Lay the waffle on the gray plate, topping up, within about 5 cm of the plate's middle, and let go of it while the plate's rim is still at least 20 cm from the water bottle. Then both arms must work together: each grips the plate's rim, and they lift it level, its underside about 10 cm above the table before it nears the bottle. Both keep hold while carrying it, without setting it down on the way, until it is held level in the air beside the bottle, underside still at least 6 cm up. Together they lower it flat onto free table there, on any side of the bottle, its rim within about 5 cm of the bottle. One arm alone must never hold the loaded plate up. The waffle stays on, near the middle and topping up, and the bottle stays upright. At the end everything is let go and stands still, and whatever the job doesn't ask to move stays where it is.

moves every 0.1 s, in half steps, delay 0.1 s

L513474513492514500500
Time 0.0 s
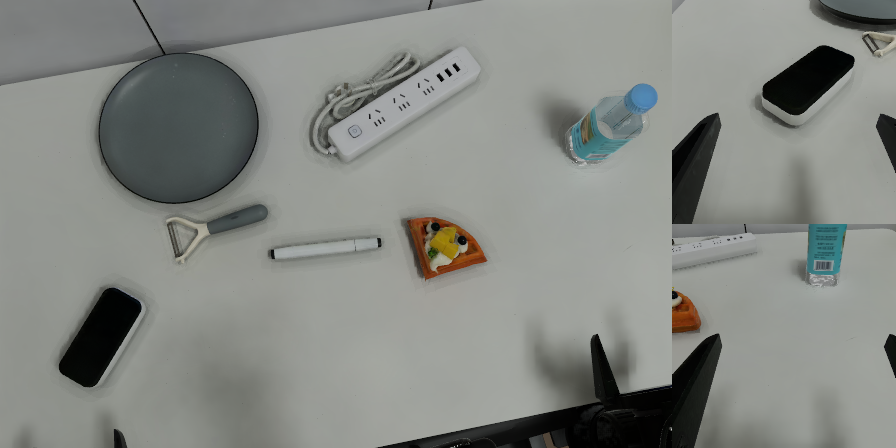C579 R591684257482509598598505518094 L427690222477515596597500524094

L527446527485526501500
L538434541479534501500
L538442550473534502500
L536452557470532504500
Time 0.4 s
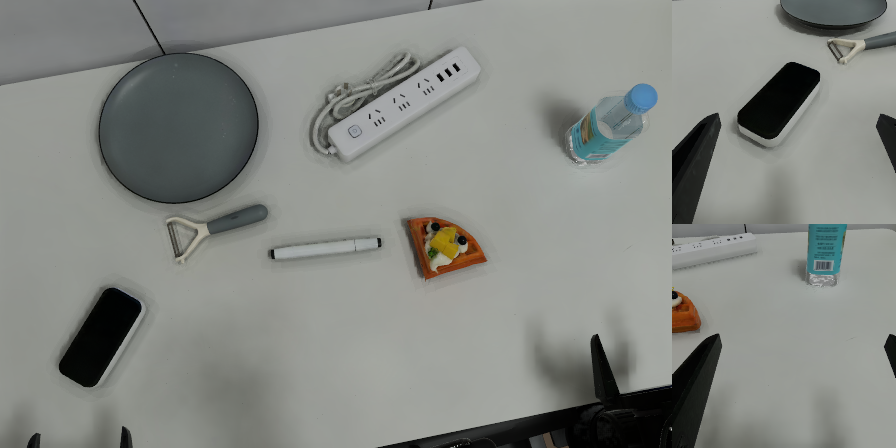C579 R591684257482509598598505518094 L433679227493522597600503507094

L541458565470534504500
L538468566473530502500
L546476568475532503500
L541488554479526503500
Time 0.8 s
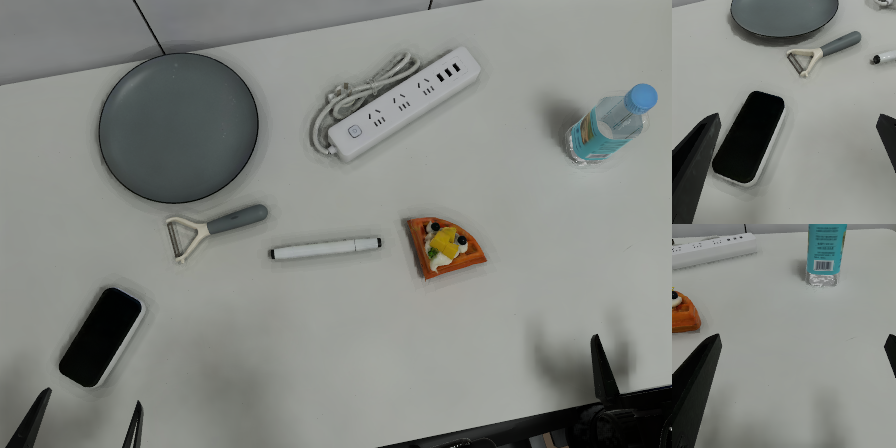C579 R591684257482509598598505518094 L440669237513535593599505485094

L539492554481522504500
L547492556482526506500
L545492555485524505500
L549500556483524504500
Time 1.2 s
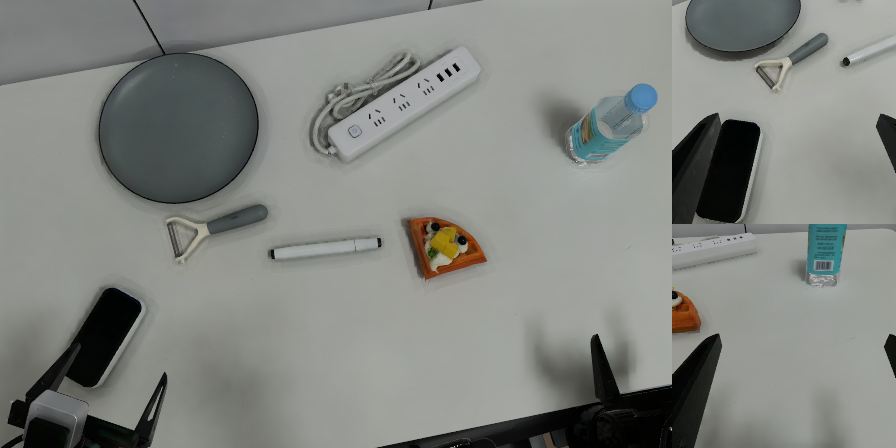C579 R591684257482509598598505518094 L447666246526544586595506468094

L553502557483524504500
L555502557485524505500
L557508556484524507500
L561512555484526507500
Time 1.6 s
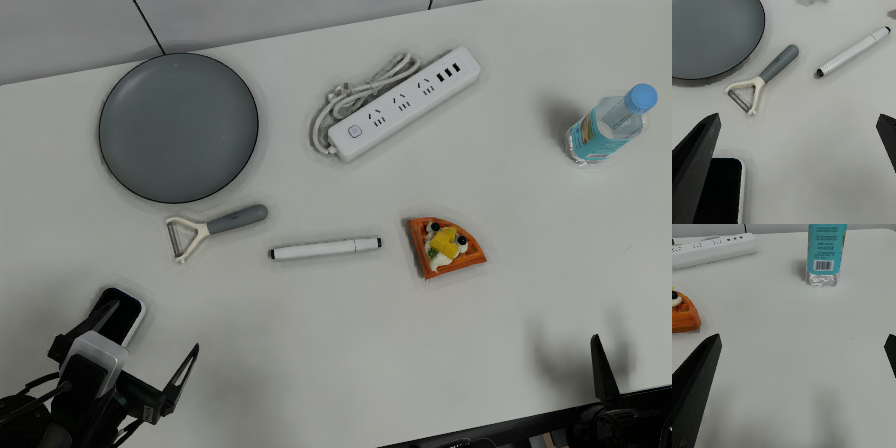C579 R591684257482509598598505518094 L457664256538551577588506453094

L567516556487526505500
L543516538489514504500
L545520535489516504500
L557516539491520504500
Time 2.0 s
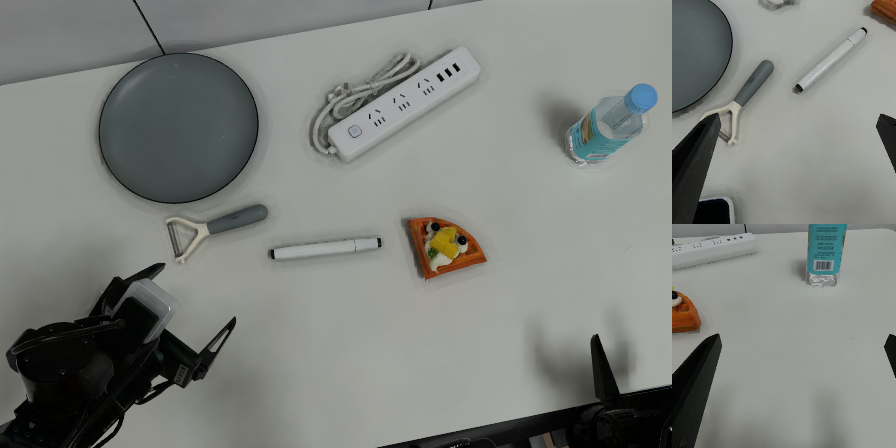C579 R591684257482509598598505518094 L465665263545557569582504443094

L567518548491524504500
L546522533491516504500
L546526531491514504500
L560526532491520504500
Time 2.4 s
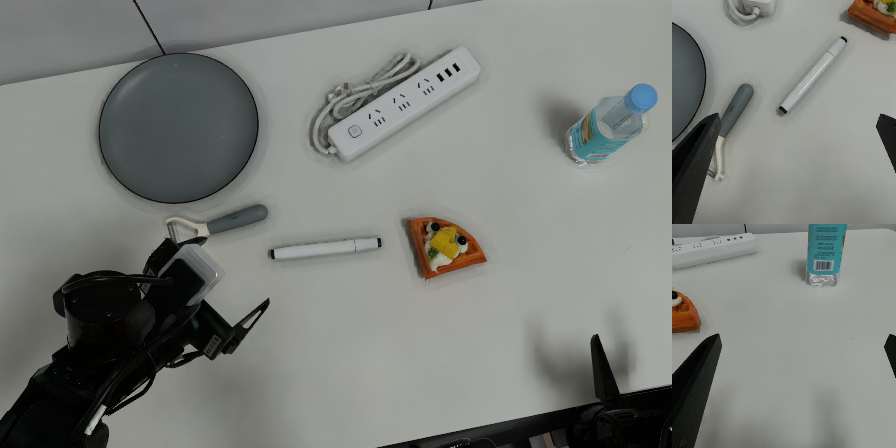C579 R591684257482509598598505518094 L476667270553561559573503432094

L571526539491524504500
L549526527493514505500
L550530525493514505500
L562530526493518505500
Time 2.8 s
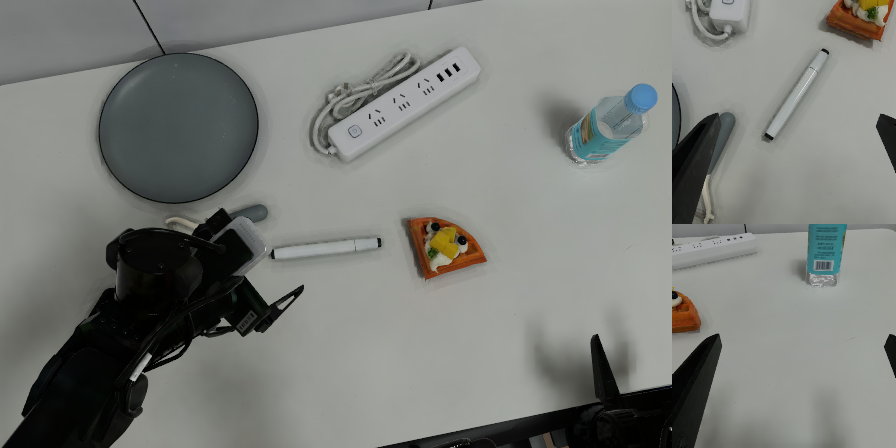C579 R591684257482509598598505518094 L486669275558564550564502423094

L573532531493522505500
L551532520493516503500
L551536518495514503500
L561534520497518503500
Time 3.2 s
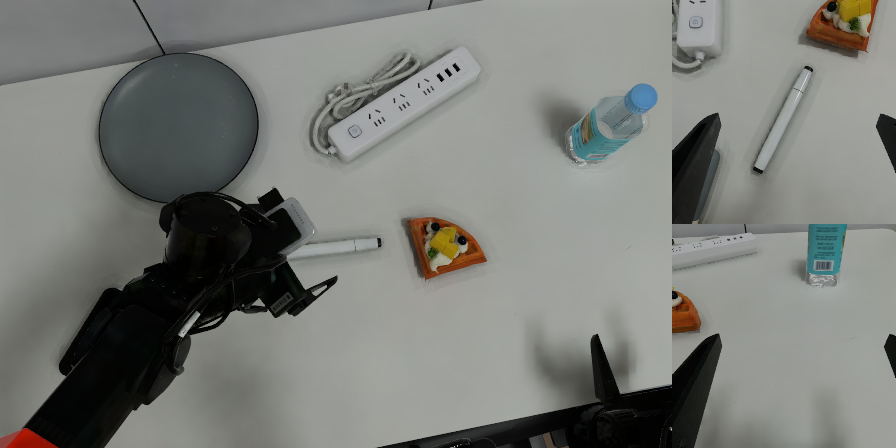C579 R591684257482509598598505518094 L496673279562566542555501416094

L575536521495522503500
L552534516493514503500
L552540514495514503500
L563540512497518503500
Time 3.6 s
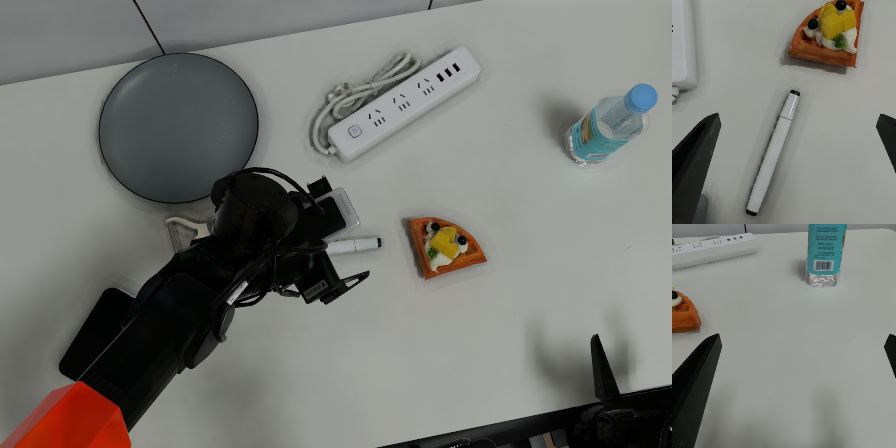C579 R591684257482509598598505518094 L506677282566567533545500411094

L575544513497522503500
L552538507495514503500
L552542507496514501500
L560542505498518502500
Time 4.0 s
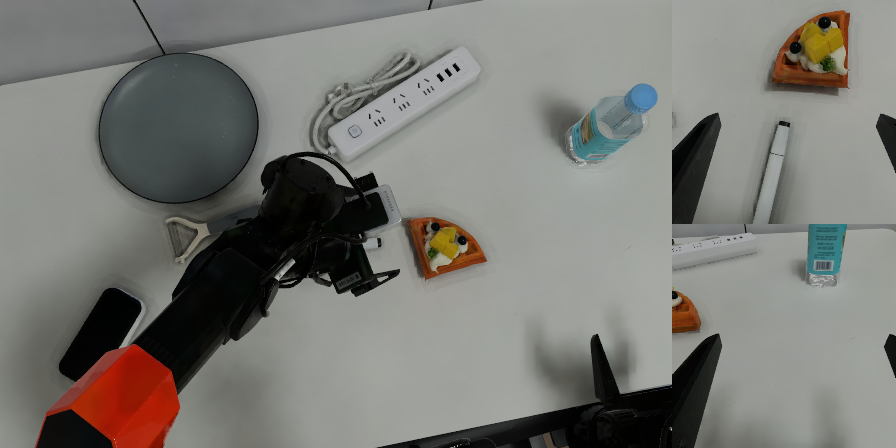C579 R591684257482509598598505518094 L517682284569568525535500406094

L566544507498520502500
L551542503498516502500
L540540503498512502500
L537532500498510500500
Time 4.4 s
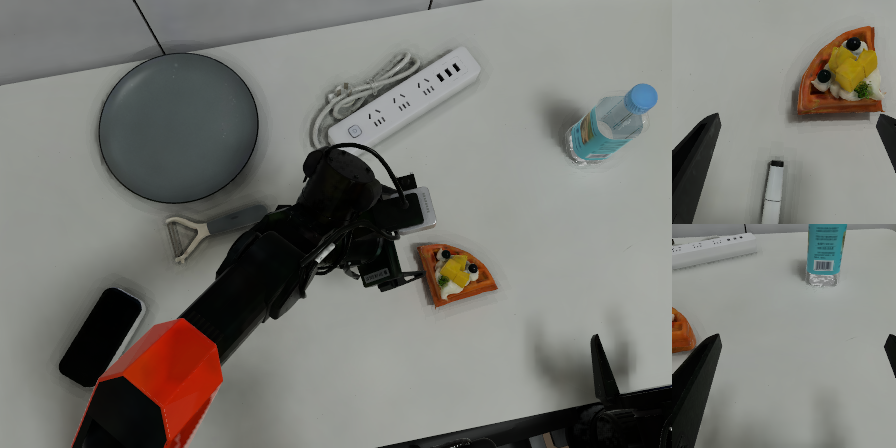C579 R591684257482509598598505518094 L526687284571568517524500403094

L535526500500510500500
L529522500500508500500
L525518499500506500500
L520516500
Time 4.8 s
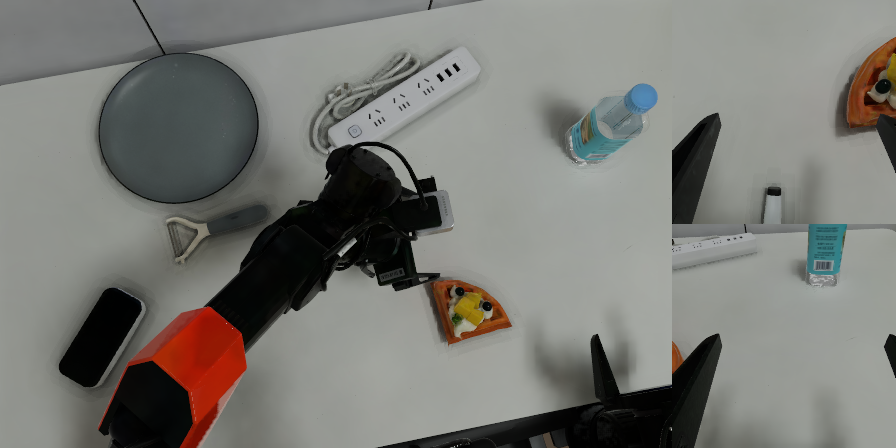C579 R591684257482509598598505518094 L531690285573567513519500402094

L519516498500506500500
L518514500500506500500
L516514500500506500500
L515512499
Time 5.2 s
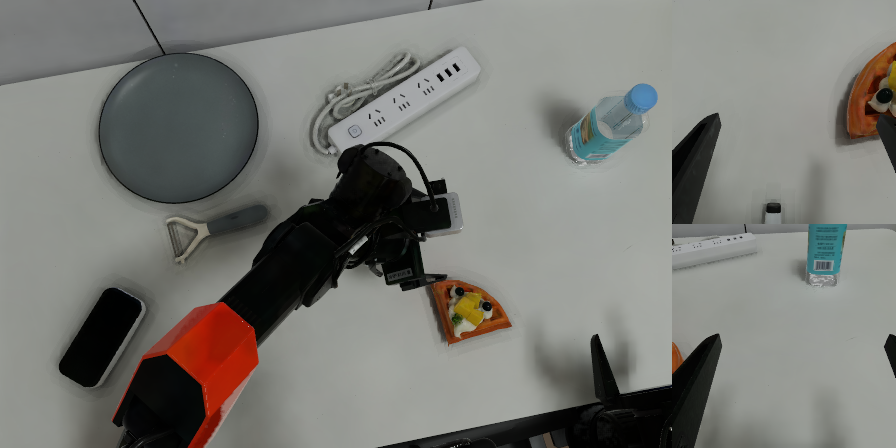C579 R591684257482509598598505518094 L534692284573567511516500401094

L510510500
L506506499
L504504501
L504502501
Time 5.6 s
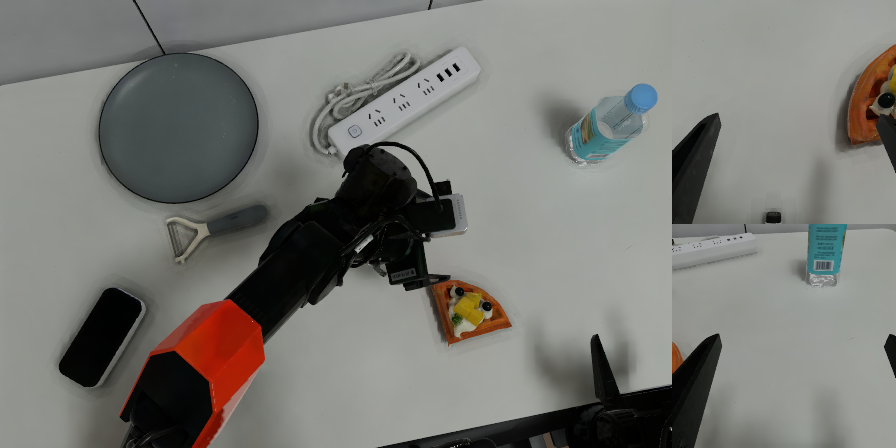C579 R591684257482509598598505518094 L535693284573567510514500401094

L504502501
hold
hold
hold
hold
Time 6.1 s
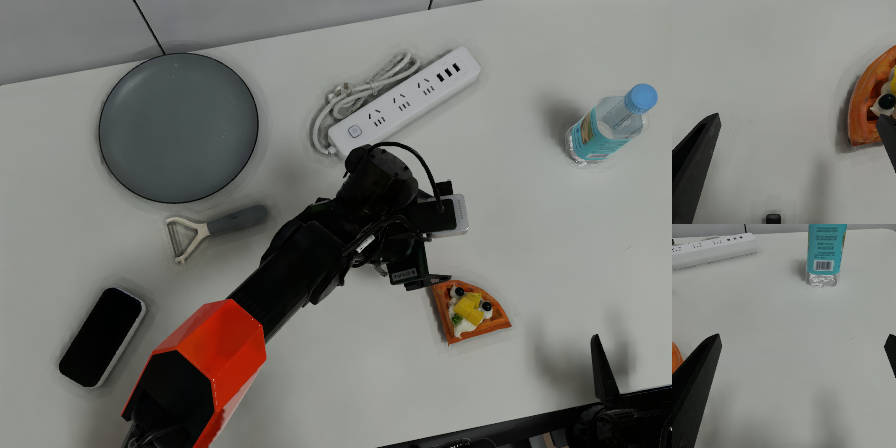C579 R591684257482509598598505518094 L536693284573567510514500401094

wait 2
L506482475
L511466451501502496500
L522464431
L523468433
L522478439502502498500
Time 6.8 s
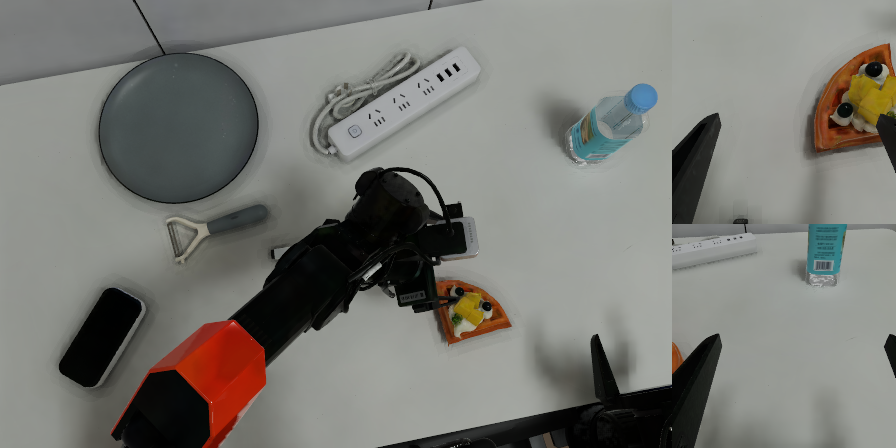C579 R591684257482509598598505518094 L539691276574567509513499401094

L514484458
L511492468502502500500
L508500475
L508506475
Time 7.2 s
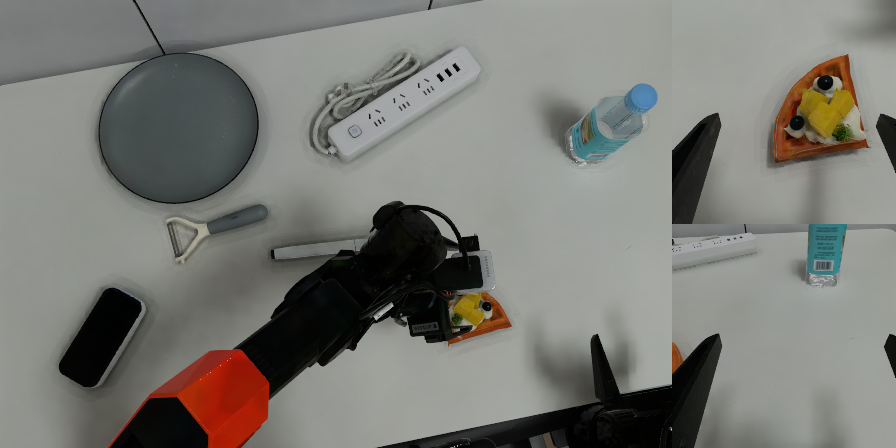C579 R591684257482509598598505518094 L542690268574567509512500401094

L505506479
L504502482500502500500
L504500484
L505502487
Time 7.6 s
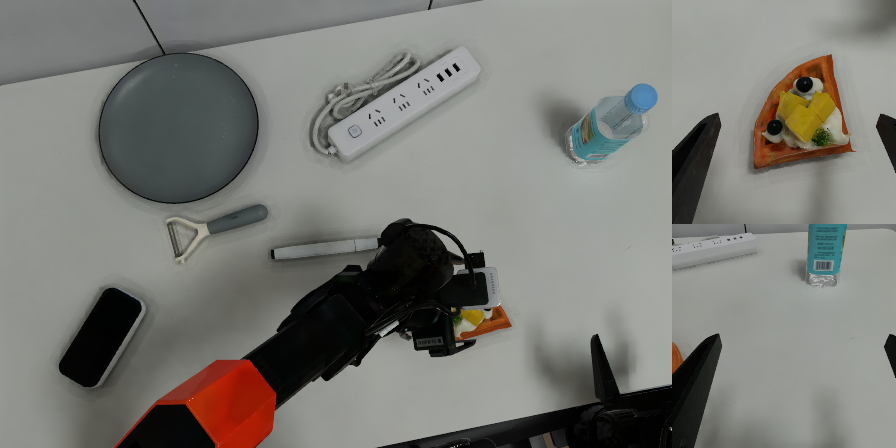C579 R591684257482509598598505518094 L543692265573567508511500401094

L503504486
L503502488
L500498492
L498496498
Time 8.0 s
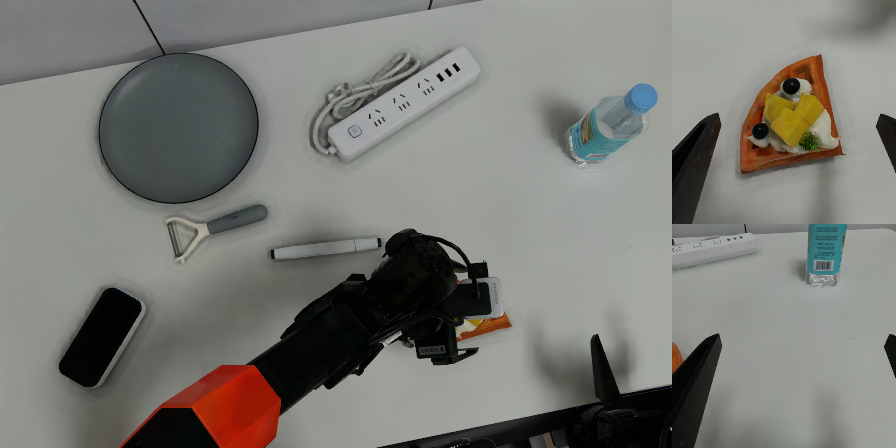C579 R591684257482509598598505518094 L544693262573568507510500400094

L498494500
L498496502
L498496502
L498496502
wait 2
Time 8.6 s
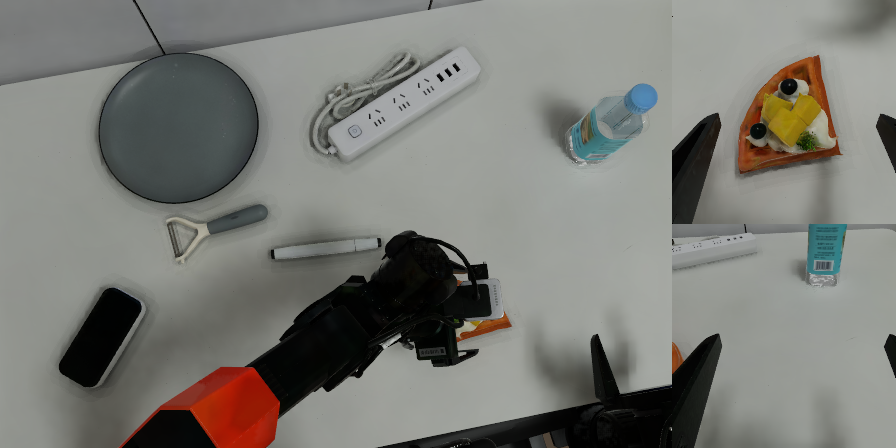C579 R591684257482509598598505518094 L544693262574567508510500401094

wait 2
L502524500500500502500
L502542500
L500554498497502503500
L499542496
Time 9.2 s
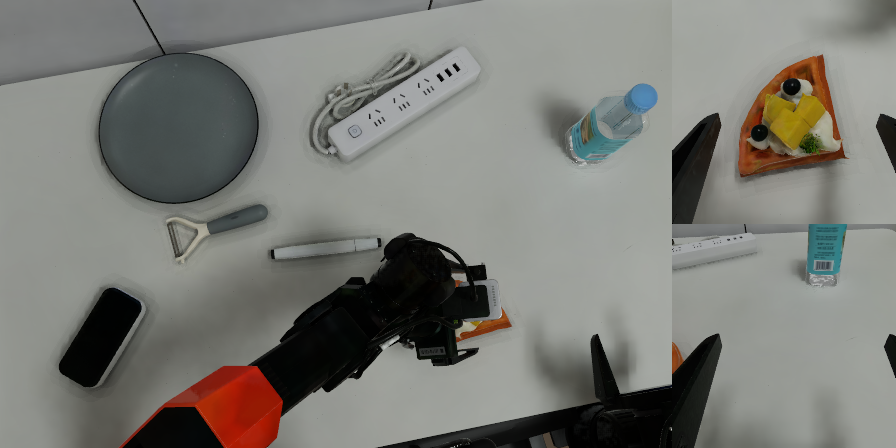C579 R591684257482509598598505518094 L544696262574567509511501401094

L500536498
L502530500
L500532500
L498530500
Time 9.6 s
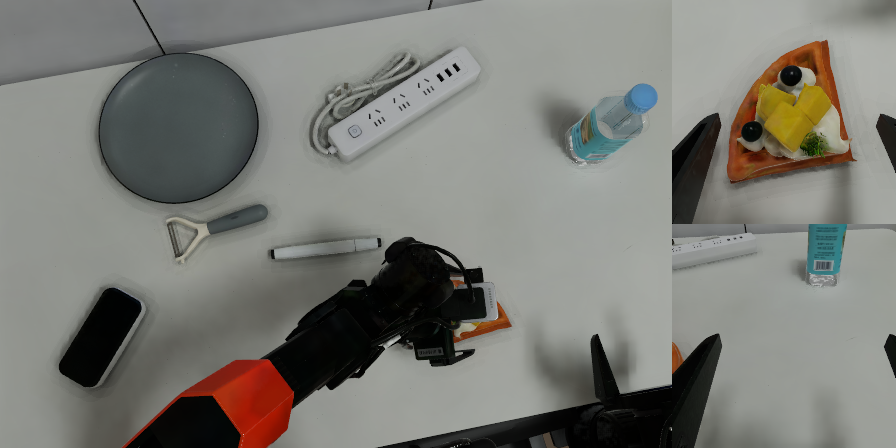C579 R591684257482509598598505518094 L544701262573568508511500401094

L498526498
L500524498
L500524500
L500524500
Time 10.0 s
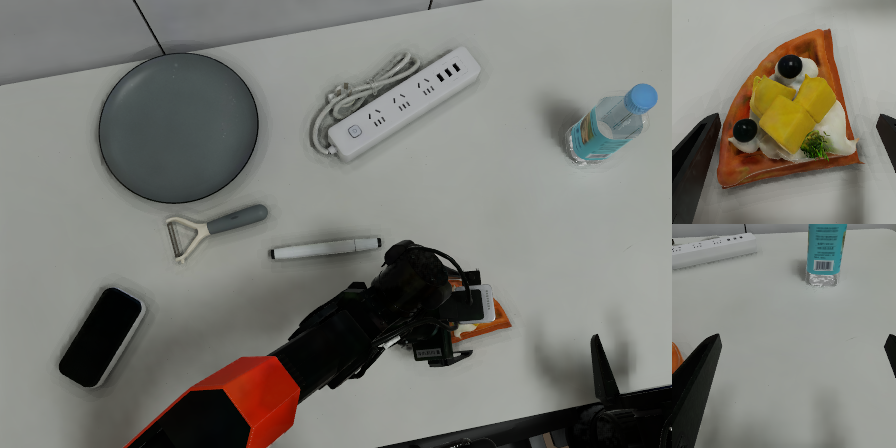C579 R591684257482509598598505518094 L544704262573568508510500401094

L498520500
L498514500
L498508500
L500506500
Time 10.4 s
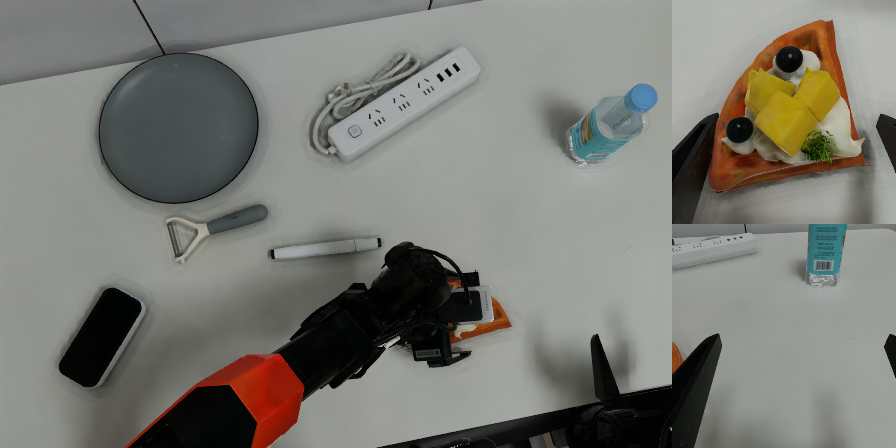C579 R591684257482509598598505518094 L544706262573568507510500401094

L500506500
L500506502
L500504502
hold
